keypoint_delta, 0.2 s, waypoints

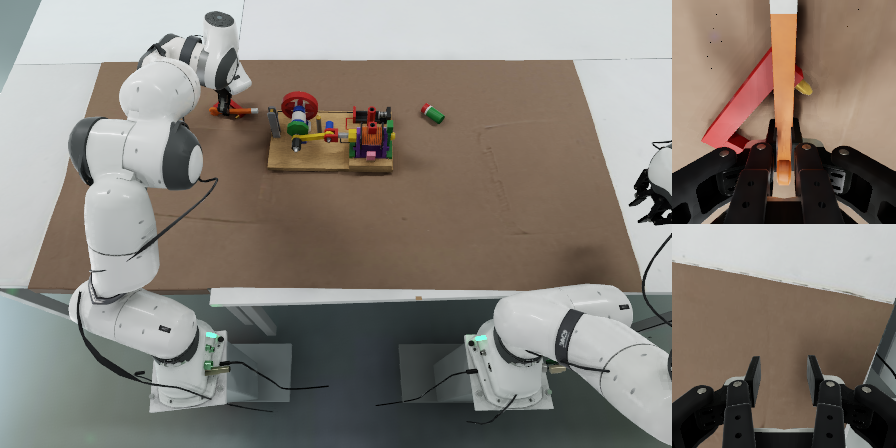R 709 906 445, 1 100 0, 16 0 -99, 42. L -367 1027 870, -22 98 1, -4 0 -100, 12. Camera 1049, -2 91 42, 100 2 0

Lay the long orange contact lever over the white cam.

R500500499499500507501501498 L502487499500500511499500487
